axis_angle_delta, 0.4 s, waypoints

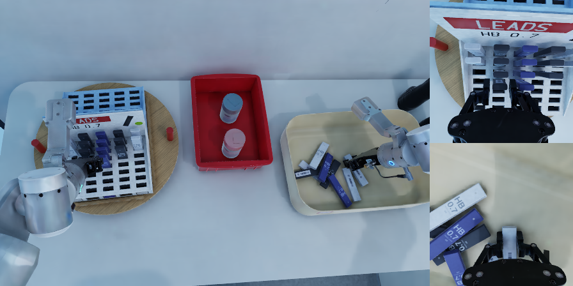R 574 -244 21, 22 12 -97, 42 -91 -1, 19. L 538 397 138, 52 6 -85, 11 -99 0, 27. Camera 300 203 868, 35 -10 -93, -3 -99 10

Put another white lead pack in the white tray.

right position: -0.3 0.0 3.0; rotation: 0.89 0.11 -0.44 0.2; gripper: 0.9
left position: -1.1 -0.2 2.4; rotation: 0.41 -0.83 -0.37 1.3; gripper: 2.7
